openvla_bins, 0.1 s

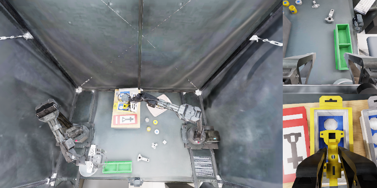R -103 94 1029, -56 33 76, 6 -90 43, 18. L -245 427 848, 58 36 73, -1 90 -43, 62. Camera 1135, 3 -44 -90

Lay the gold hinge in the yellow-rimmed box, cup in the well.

128 129 128 128 128 128 0 128 128 128 128 128 128 253
